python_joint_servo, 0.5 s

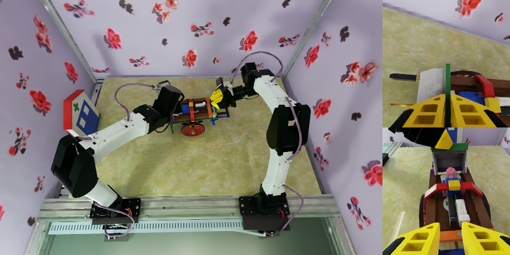R joints 8 118 102 -64 -64 -79, 405 -109 201, -2 90 -43, 100 3 0, 22. L joints -41 93 72 -19 -27 -40, 397 72 208, 80 -9 -59, 9 -96 27, 5. Camera -106 -5 847, 50 -1 -86, -1 -100 0
right.servo_j([0.138, 2.067, 1.786, -1.112, -1.125, -1.376])
right.gripper.move(0.022)
left.servo_j([-0.716, 1.626, 1.255, -0.336, -0.464, -0.706])
left.gripper.move(0.005)

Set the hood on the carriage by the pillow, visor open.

left.servo_j([-0.798, 1.770, 1.474, -0.559, -0.646, -0.635])
left.gripper.move(0.000)
